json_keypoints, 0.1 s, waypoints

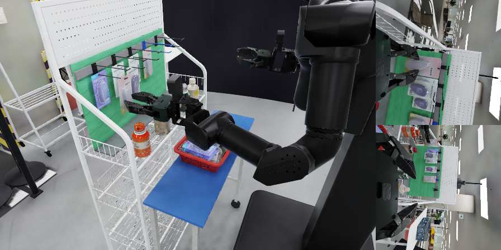R 340 -233 278, 99 15 7, 14 -99 9, 89. L 575 240 215, 100 3 3, 3 -99 13, 33. Camera 50 872 618, 36 -76 -54, -91 -42 0
{"right": {"points": [221.9, -250.6, 269.8, 332.6, -179.0, 273.0, 348.1, -286.9, 282.4]}, "left": {"points": [455.4, 235.7, 212.1, 576.0, 213.4, 218.7, 574.5, 265.7, 211.7]}}

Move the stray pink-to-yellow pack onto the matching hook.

{"left": {"points": [438.5, 234.6, 219.8, 558.9, 219.1, 225.7, 557.9, 257.4, 220.4]}}
